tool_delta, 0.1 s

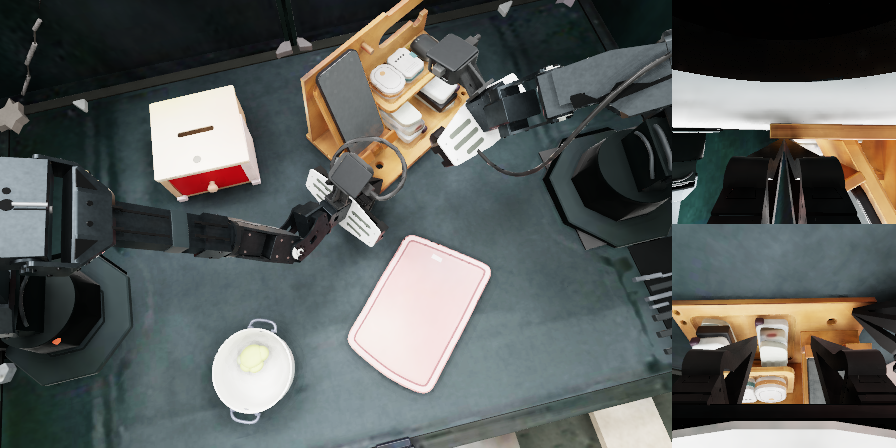R 145 562 327, -32 90 31, -73 -3 -68, 47. L 41 642 286, 65 41 64, -70 1 71, 0. Camera 665, -4 95 32, 100 5 0

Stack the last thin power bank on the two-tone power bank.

R512499496501500499501 L504507493498506502500
